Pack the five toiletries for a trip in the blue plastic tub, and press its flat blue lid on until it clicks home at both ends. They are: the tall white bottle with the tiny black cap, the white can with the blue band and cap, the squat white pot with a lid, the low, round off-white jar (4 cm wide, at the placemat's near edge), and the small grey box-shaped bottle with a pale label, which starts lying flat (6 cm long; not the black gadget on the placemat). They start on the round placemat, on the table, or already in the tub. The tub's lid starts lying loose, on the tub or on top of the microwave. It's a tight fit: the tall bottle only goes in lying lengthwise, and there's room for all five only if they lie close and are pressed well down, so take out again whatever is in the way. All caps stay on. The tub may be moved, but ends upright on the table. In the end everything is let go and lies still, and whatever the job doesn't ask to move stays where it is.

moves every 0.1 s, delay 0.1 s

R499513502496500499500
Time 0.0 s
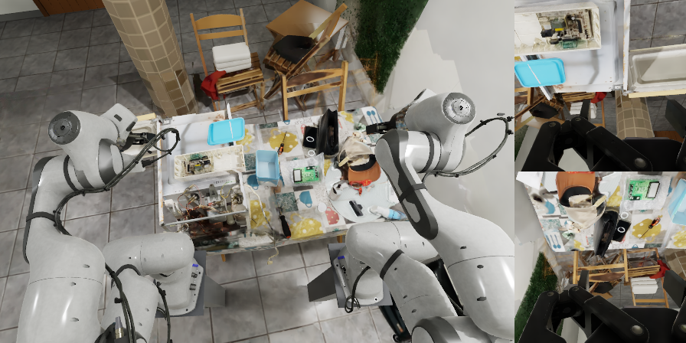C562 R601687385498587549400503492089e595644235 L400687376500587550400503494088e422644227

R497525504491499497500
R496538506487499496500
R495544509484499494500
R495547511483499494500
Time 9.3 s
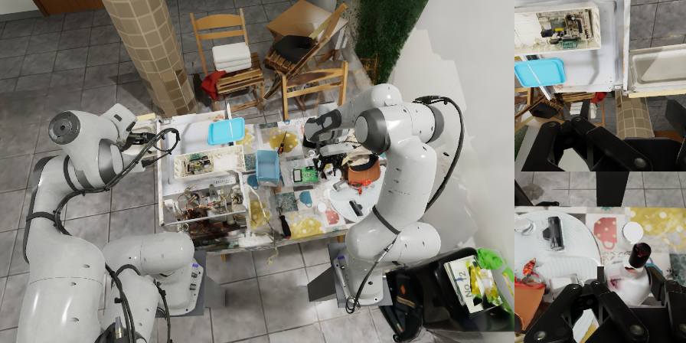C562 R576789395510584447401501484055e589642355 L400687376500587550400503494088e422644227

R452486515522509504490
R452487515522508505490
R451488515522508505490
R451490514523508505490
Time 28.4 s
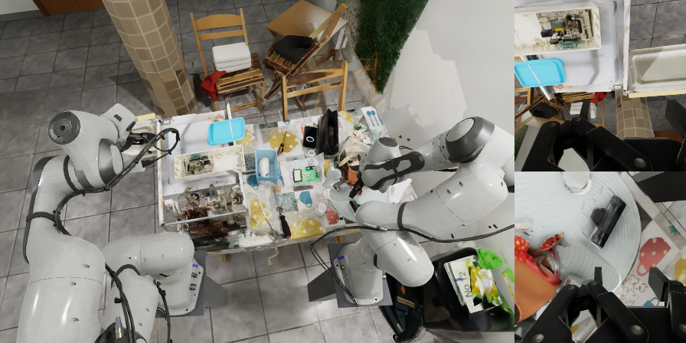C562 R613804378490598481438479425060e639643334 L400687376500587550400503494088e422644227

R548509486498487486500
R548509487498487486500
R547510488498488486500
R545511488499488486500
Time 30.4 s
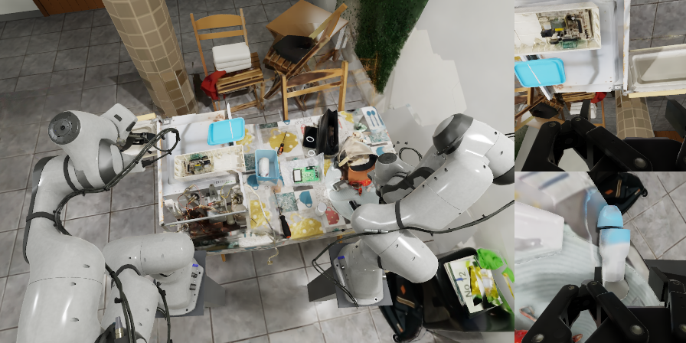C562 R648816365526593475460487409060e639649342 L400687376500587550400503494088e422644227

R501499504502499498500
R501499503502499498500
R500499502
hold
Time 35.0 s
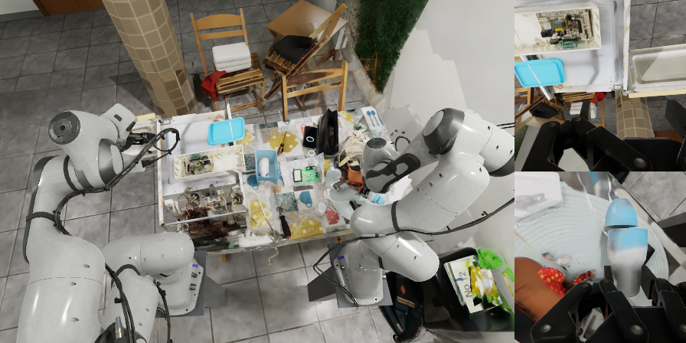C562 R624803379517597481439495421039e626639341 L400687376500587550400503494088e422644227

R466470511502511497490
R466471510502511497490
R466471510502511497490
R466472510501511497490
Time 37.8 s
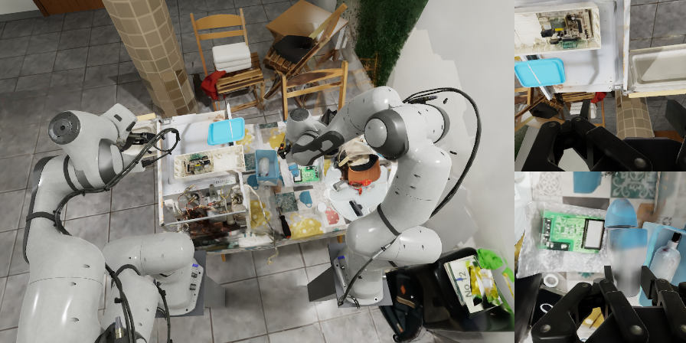C562 R535785416501600504401502484039e590639352 L400687376500587550400503494088e422644227

R459506523502507500490
R463508522501505499490
R470509520500504498490
R477509517499503497490
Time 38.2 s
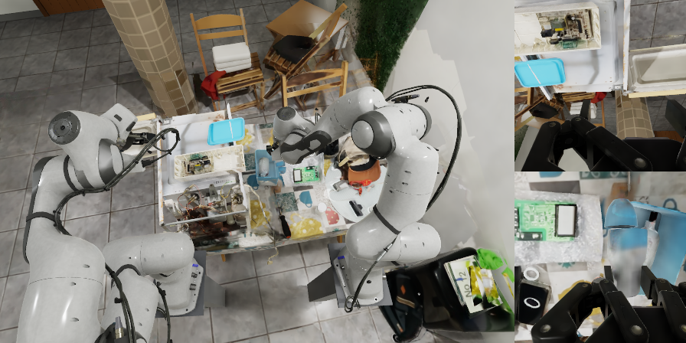C562 R520786422498600508400499491039e583644356 L400687376500587550400503494088e422644227

R487507512498502497490
R491506511498501497490
R493505509498501496490
R494504508498501496490
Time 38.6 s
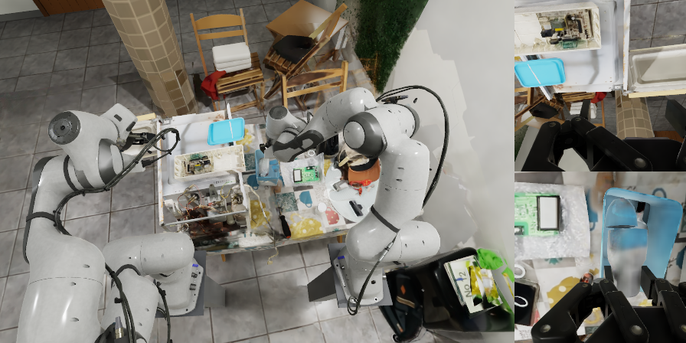C562 R514788425498600508400499492039e580648359 L400687376500587550400503494088e422644227

R494503506498500496490
R495502505499500497490
R496502505499501497490
R497502505498501496490
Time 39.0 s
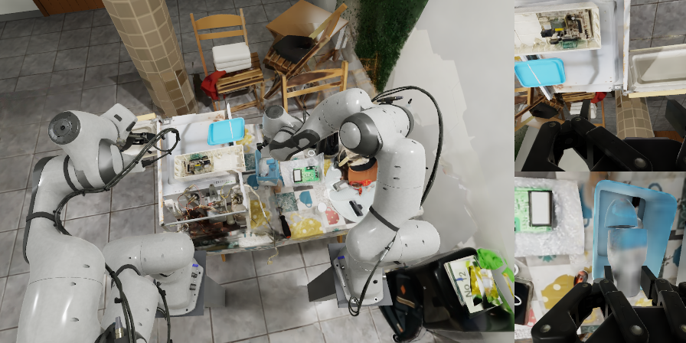C562 R511789426498600508400499492039e578650360 L400687376500587550400503494088e422644227

R497502505498501496490
R499501504498500496490
R501501502498501497490
R504500501498501497490
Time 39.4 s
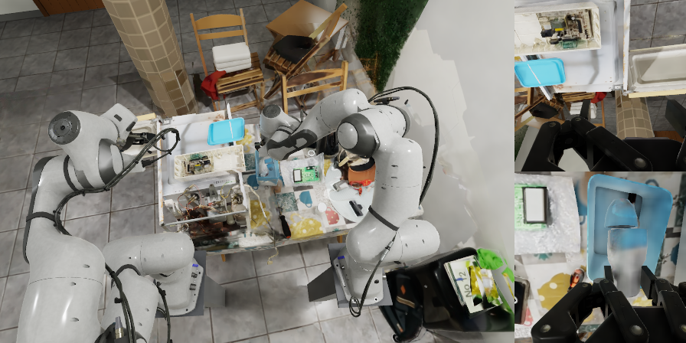C562 R509789427498600508400499492039e577651361 L400687376500587550400503494088e422644227

R506500500498501497490
R506499500498501496490
R505499499498500497490
R503498499499500497490
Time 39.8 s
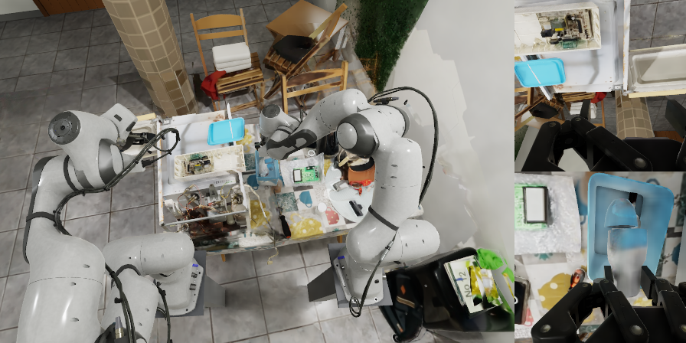C562 R510790428500600507400500492039e577652361 L400687376500587550400503494088e422644227

R502499499
R501499499
hold
hold
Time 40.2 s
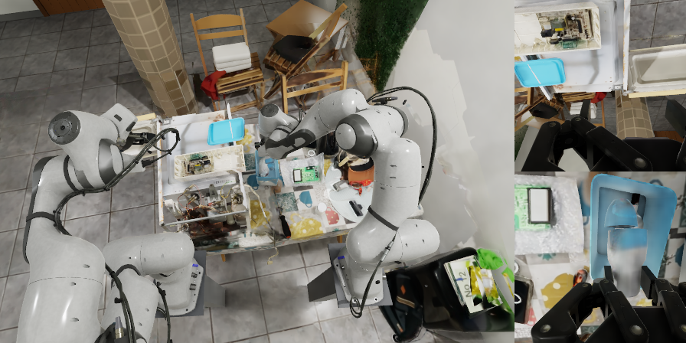C562 R510790428501600507400502492039e576652361 L400687376500587550400503494088e422644227

R501499499
R502499499
R501499499
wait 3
R501508499
R501518499
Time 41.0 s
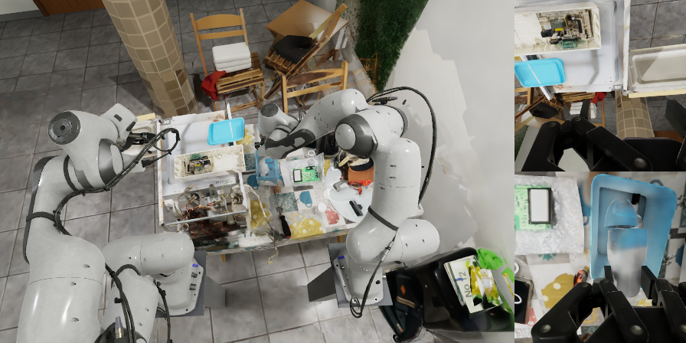C562 R510790428502600507400502492039e575652361 L400687376500587550400503494088e422644227

R501528499
R499536499
R497540501
R495542503
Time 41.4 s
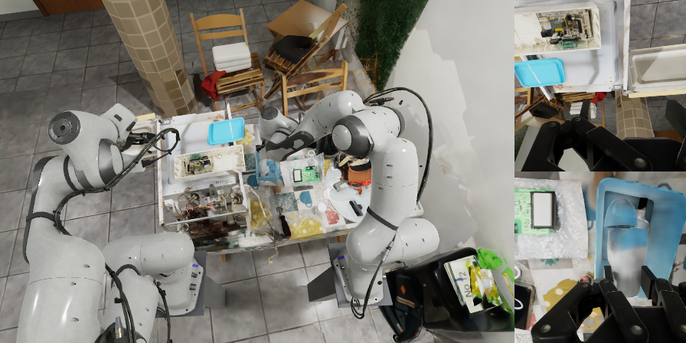C562 R512796426503600505400504492039e574655362 L400687376500587550400503494088e422644227

R494539505501500503490
R494536505502500503490
R494532505502500502490
R495529504503500502490
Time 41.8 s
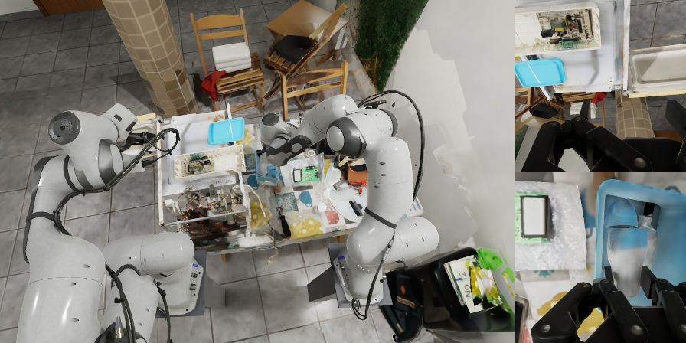C562 R513804425503600504400503492039e572660365 L400687376500587550400503494088e422644227

R495527502503500502490
R495526501503500502490
R494521502503500502490
R494515503503501502490
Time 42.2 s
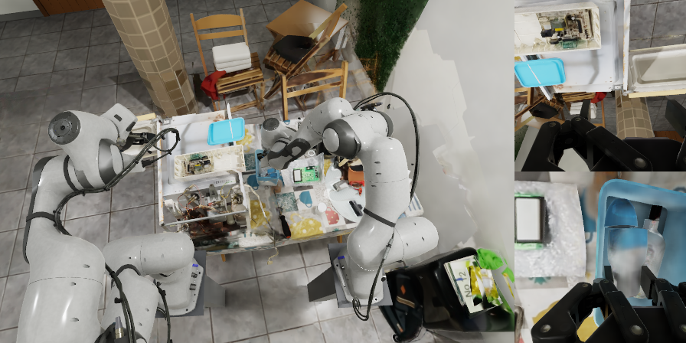C562 R513811424503600504400503491039e570663366 L400687376500587550400503494088e422644227

R494511505503501502490
R494508505503501502490
R494507505503501502490
R495507504502501502490
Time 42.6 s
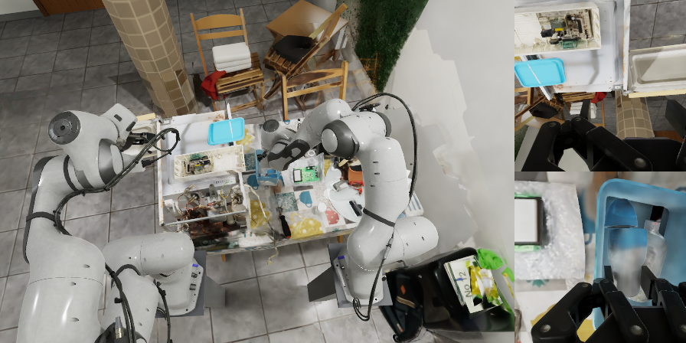C562 R513812425502600505400503492039e570665366 L400687376500587550400503494088e422644227

R496507503502500501514
R497506502501500501506
R498504501500500501506
hold
